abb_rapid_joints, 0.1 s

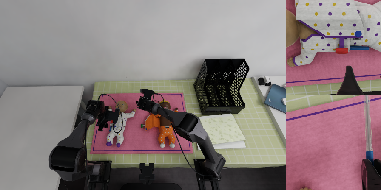R joints 50 129 -101 -31 60 80, 388 10 68, 45 -15 -88, -27 -96 3, 7. L joints -8 83 -52 -1 63 91, 242 262 120, 2 0 -100, -99 15 -2, 40. Camera -85 37 934, 53 1 -85, -2 -100 -2
T_ROB_R: MoveAbsJ [50.4,128.6,-101.1,-31.5,59.9,79.6], vmax, fine, tool0;
T_ROB_R: g_MoveTo 7.5;
T_ROB_L: MoveAbsJ [-8.5,83.3,-52.2,-1.1,62.6,91.3], vmax, fine, tool0;
T_ROB_L: g_MoveTo 39.9;

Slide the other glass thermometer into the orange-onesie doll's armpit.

T_ROB_R: MoveAbsJ [53.2,120.1,-94.5,-29.9,63.7,76.6], vmax, fine, tool0;
T_ROB_R: g_MoveTo 0.0;
T_ROB_L: g_MoveTo 40.5;
